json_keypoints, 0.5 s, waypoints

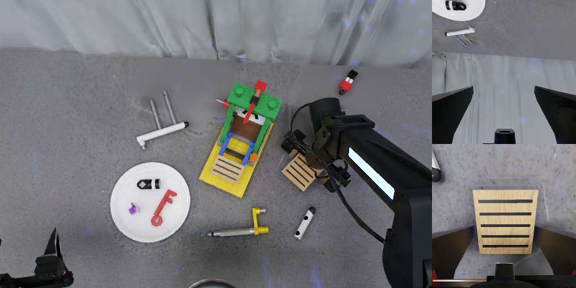R 413 -227 14, -1 0 -100, 73 69 0, 82. L 248 283 281, 80 11 -59, -12 99 2, 82. Camera 235 0 768, 31 -1 -95, -2 -100 0
{"right": {"points": [413.7, -227.2, 134.0, 376.0, -261.8, 14.1, 450.0, -191.8, 13.9]}, "left": {"points": [151.4, 269.4, 351.2, 241.2, 333.4, 281.5, 253.8, 232.0, 279.7]}}

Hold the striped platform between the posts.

{"right": {"points": [414.1, -227.2, 133.2, 391.5, -248.3, 13.2, 436.4, -205.2, 13.2]}, "left": {"points": [151.4, 269.0, 351.3, 240.7, 333.7, 281.4, 253.9, 231.8, 279.5]}}
